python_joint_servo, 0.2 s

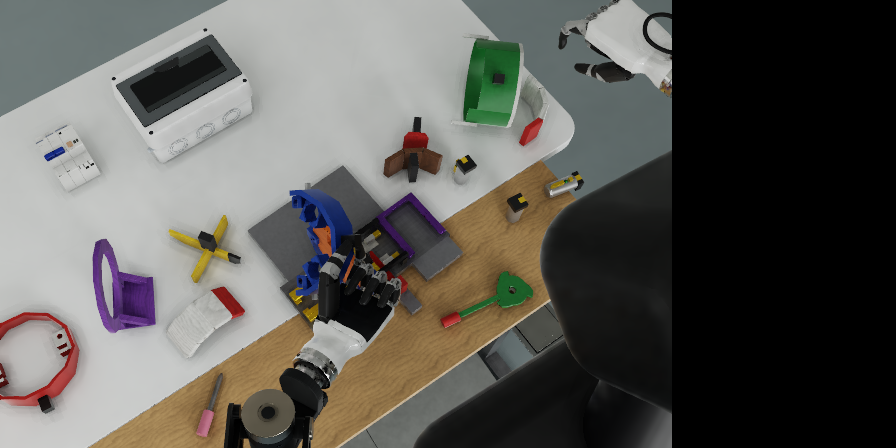R joints -13 -65 80 98 -100 -15 -5, 437 -396 265, 31 59 -74, 78 30 56, 31, tips -112 113 151, -125 168 165, -106 114 121, -122 112 104, -143 110 95. L joints -3 10 -57 -96 -26 12 29, 357 19 258, 83 -36 43, 10 -66 -74, 16, tips 48 117 186, 51 170 197, 52 125 145, 71 130 131, 93 133 126. Camera 27 244 1173, 36 -22 -91, -52 -85 0
right.servo_j([-0.235, -1.129, 1.397, 1.710, -1.745, -0.256, -0.079])
right.gripper.move(0.031)
right.move_thumb(-0.112, 0.113, 0.151)
right.move_index(-0.125, 0.168, 0.165)
right.move_middle(-0.106, 0.114, 0.121)
right.move_ring(-0.122, 0.112, 0.104)
right.move_little(-0.143, 0.110, 0.095)
left.servo_j([-0.052, 0.166, -0.995, -1.668, -0.462, 0.206, 0.514])
left.gripper.move(0.016)
left.move_thumb(0.048, 0.117, 0.186)
left.move_index(0.051, 0.170, 0.197)
left.move_middle(0.052, 0.125, 0.145)
left.move_ring(0.071, 0.130, 0.131)
left.move_little(0.093, 0.133, 0.126)

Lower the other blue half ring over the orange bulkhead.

right.gripper.move(0.035)
right.move_thumb(-0.111, 0.114, 0.151)
right.move_index(-0.125, 0.167, 0.165)
left.servo_j([-0.031, 0.048, -1.029, -1.648, -0.627, 0.259, 0.487])
left.gripper.move(0.000)
left.move_index(0.051, 0.169, 0.197)
